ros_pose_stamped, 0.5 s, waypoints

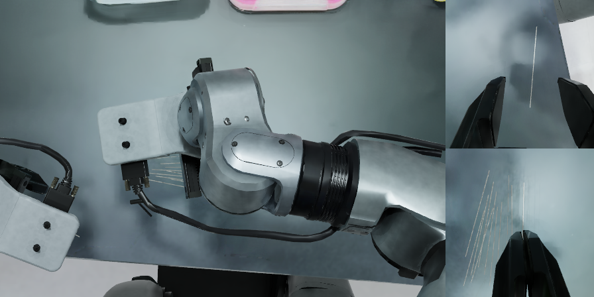R 221 37 31, -5 23 -97, 99 16 -1, 0. L 141 185 38, -10 -22 -97, -92 38 1, 45. Camera 150 6 717, 9 -1 -100, 3 -100 1
right_pose: {position: {x: 0.2209, y: 0.0373, z: 0.0310}, orientation: {x: -0.644, y: -0.756, z: -0.074, w: 0.095}}
right_gripper: {position: 0.0000}
left_pose: {position: {x: 0.1414, y: 0.1854, z: 0.0382}, orientation: {x: 0.552, y: -0.825, z: 0.065, w: 0.106}}
left_gripper: {position: 0.0453}

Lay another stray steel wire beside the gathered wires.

right_pose: {position: {x: 0.2158, y: 0.0369, z: 0.0158}, orientation: {x: -0.641, y: -0.758, z: -0.075, w: 0.097}}
left_pose: {position: {x: 0.1367, y: 0.1841, z: 0.0219}, orientation: {x: 0.541, y: -0.832, z: 0.065, w: 0.104}}
left_gripper: {position: 0.0139}
